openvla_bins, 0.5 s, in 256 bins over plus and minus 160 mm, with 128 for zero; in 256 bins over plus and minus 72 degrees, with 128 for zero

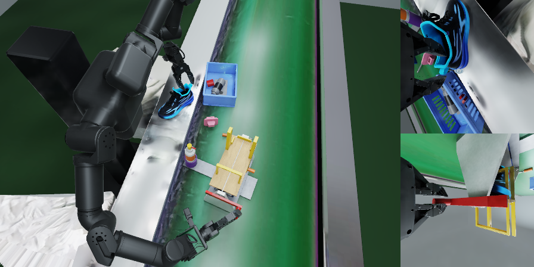R 155 328 996, 86 -44 25, -1 -52 -85, 20. L -73 -283 1442, 33 64 70, 74 -63 23, 59. Camera 1197, -1 -52 -86

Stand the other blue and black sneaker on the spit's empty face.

128 128 128 128 128 128 0 132 135 136 128 128 129 141
